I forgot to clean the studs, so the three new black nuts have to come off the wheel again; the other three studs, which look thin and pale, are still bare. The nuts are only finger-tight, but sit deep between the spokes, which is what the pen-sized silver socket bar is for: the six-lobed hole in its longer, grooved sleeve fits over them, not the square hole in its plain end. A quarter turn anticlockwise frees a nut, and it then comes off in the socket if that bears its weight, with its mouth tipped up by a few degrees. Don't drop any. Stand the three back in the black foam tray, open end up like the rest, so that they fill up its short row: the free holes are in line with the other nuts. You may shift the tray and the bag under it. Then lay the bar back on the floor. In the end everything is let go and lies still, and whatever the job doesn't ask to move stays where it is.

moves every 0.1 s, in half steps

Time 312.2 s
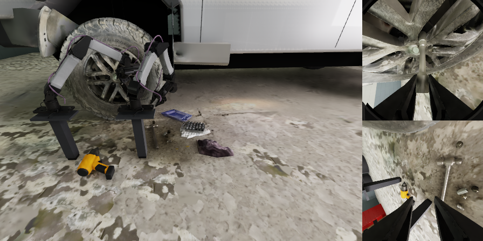C531 R449636532436576489572564526039 L386593557447544573548586483022

L506532508512494491490
L506534508514492491490
L506534508516492491490
L508534506515490489490
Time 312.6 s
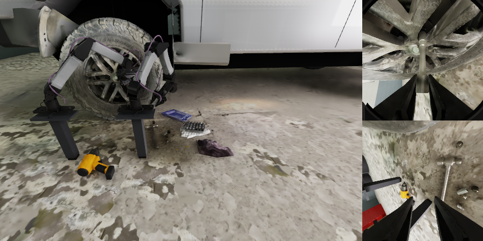C531 R449636532436576489572564526039 L386595557446538575546588489022

L508534506515490489490
L508534506515490489490
L506532504515490489490
L506532504515492489490
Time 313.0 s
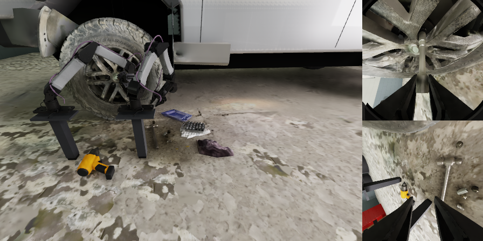C531 R449636532436576489572564526039 L387597556443532576546589497022

L504532504516492491490
L504526504509492489490
L502522504506494492490
L500518502501496490490
